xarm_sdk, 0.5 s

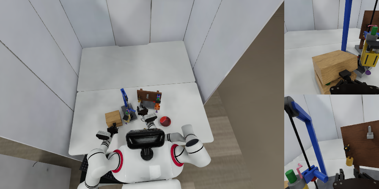R 442 7 142, 91 33 -25, 28 -93 -21, 32. L 325 229 80, 84 -27 -46, -30 -95 1, 0. Camera -112 20 1326, 49 -3 -87, -10 -100 -2
right.set_servo_cartesian([442.0, 6.5, 142.3, -139.2, -70.8, -22.2])
right.set_gripper_position(424)
left.set_servo_cartesian([325.1, 229.0, 80.4, 178.7, -62.4, -16.4])
left.set_gripper_position(0)

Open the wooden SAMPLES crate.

right.set_servo_cartesian([390.0, -1.9, 146.5, -133.7, -77.7, -17.3])
right.set_gripper_position(415)
left.set_servo_cartesian([343.4, 236.2, 123.5, 179.7, -62.0, -17.3])
